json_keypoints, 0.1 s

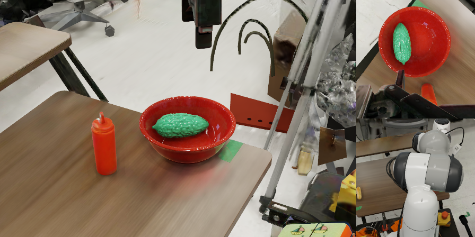R 544 -220 226, -1 -1 -100, -68 74 0, 88. Camera 200 389 556, 43 -70 -56, -85 -52 0
{"arm": {"points": [545.2, -218.8, 345.5, 580.5, -260.1, 225.7, 507.7, -180.7, 225.3]}}

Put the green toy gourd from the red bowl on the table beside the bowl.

{"arm": {"points": [550.3, -232.5, 307.6, 590.1, -292.4, 197.4, 521.4, -211.2, 181.1]}}
